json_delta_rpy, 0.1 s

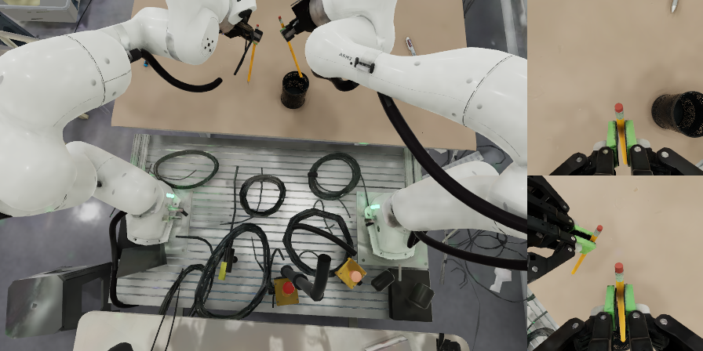R 418 -12 253, 32 45 -84, 75 -66 -7, 6. L 429 81 198, 30 -37 -88, -50 -84 19, 6. Camera -161 21 983, 24 1 -97, 5 -100 0

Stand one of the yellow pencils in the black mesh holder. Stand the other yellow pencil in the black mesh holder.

{"right": {"position": {"x": -4.7, "y": 5.0, "z": 1.1}, "rotation": {"roll": 0.8, "pitch": -1.7, "yaw": 1.6}, "grip": 0.00}, "left": {"position": {"x": -10.1, "y": 1.0, "z": 10.0}, "rotation": {"roll": 0.1, "pitch": -4.0, "yaw": -4.8}, "grip": 0.00}}
